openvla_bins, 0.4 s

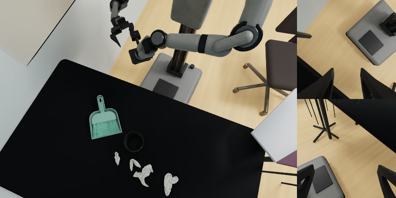R -120 -320 939, 45 87 19, -86 49 -17, 89. L -47 -210 868, -13 -1 99, 94 -31 12, 37. Base. Camera 868, 0 -34 -94

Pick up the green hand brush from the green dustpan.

128 128 128 128 128 128 253 128 128 128 128 128 128 106 144 129 127
